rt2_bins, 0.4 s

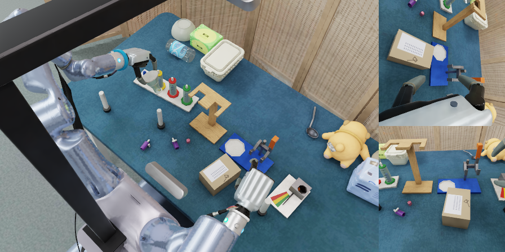R 327 -142 188, 53 51 -68, 78 2 62, 59, tips 4 60 133, 5 139 141, -7 87 84, -25 86 81, -44 91 80. L 398 358 169, 5 -45 -89, 96 27 -8, 64, tips -1 53 138, 0 137 146, 11 83 87, 29 84 82, 48 90 80. Camera -112 -302 1196, 38 34 -86, 67 -74 0

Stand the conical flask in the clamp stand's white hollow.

0 128 128 128 128 128 128 111 128 128 128 128 128 128 128 128 128 128 128 128 128 128 128 116 92 127 102 128 130 209 128 128 128 128 128 128 128 128 128 128 128 128 128 128 128
